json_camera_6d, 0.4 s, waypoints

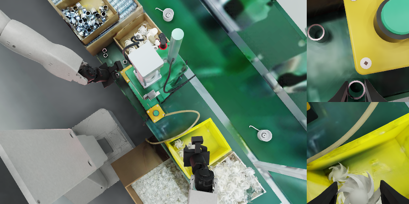R 170 195 971, -4 -39 92, 100 -6 1, 51. L -186 -134 1123, 47 -10 88, 41 90 -11, 20. Camera 1117, -1 -11 -99
{"right": {"position": [0.170, 0.195, 0.971], "rotation": [-0.049, -0.918, -0.393, 0.998, -0.060, 0.015], "gripper": 0.051}, "left": {"position": [-0.186, -0.134, 1.123], "rotation": [0.782, -0.417, -0.464, 0.414, 0.903, -0.113], "gripper": 0.020}}

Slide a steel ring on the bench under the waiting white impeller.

{"right": {"position": [0.119, 0.180, 0.973], "rotation": [-0.092, -0.908, -0.408, 0.994, -0.106, 0.012], "gripper": 0.009}, "left": {"position": [-0.221, -0.181, 1.123], "rotation": [0.783, -0.417, -0.462, 0.419, 0.902, -0.103], "gripper": 0.000}}
